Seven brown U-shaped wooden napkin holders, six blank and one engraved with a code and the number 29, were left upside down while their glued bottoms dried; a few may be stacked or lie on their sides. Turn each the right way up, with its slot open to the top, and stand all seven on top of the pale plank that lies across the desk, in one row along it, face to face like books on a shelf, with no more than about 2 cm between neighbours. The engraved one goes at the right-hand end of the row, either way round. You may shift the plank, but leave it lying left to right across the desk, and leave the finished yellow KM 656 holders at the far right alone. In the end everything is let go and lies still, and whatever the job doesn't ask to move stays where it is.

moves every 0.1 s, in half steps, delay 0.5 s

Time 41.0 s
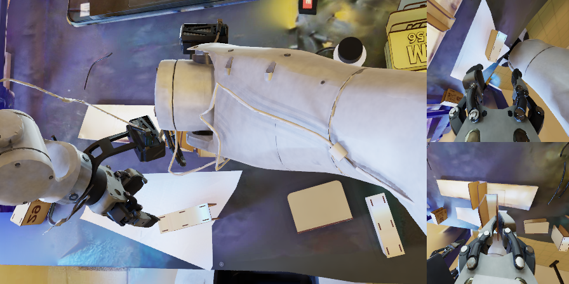C573 R455679291481597514598520496003e527575257 L426676250525594477558467426058e352569243

R477536503e440508497 L517548510509514507500
R478532501e442500493 L508540501e519536522
R489520507 L498522498e500526514
R489514505 L498508496
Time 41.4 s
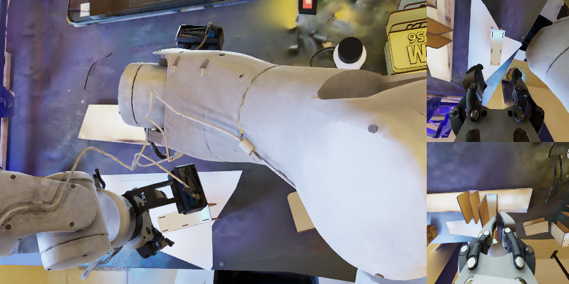C573 R453687294499599516599503487003e511576259 L431686244504600496535494406058e371566251

R494508501
R496504500e488496497
R498500502e491494495
R500496504
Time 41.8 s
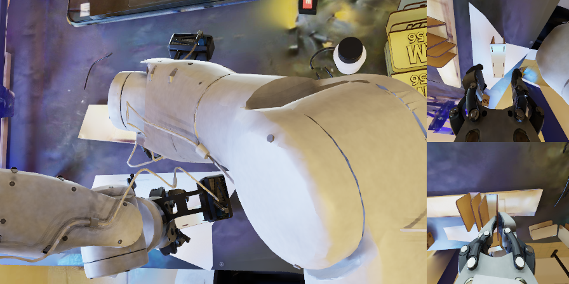C573 R448695294502599515599501486003e500579260 L434694245500600502525502403058e383570256

R500496504
hold
hold
hold
